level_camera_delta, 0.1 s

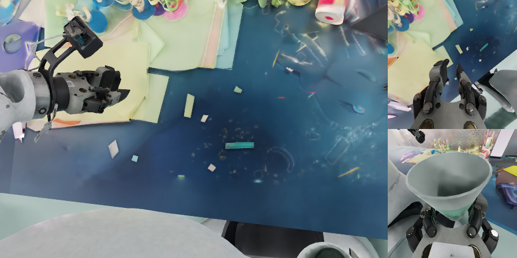R -45 751 -96, -42 20 88, 91 9 41, 80. L -387 704 198, 47 85 23, 70 -20 -69, 16. Camera 861, -32 93 16, 94 33 0

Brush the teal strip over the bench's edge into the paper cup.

R512550482499504499498 L548528483493512502499
